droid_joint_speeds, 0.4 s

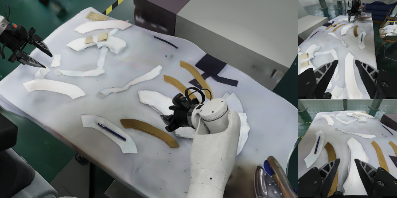R joints -48 -49 49 -77 12 19 72, 476 -119 71, 8 71 -69, 99 -12 0, 45. L joints 59 4 -44 -92 -52 -1 -65, 368 337 151, 23 -69 -68, -95 -31 0, 50. Camera 43 -345 945, 43 31 -85, 58 -82 0

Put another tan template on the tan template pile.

[0.25, -0.25, 0.08, 0.69, -0.07, 0.12, -0.30, 0.46, 0.00, 0.00, 0.00, 0.00, 0.00, 0.00, 0.00, 0.39]
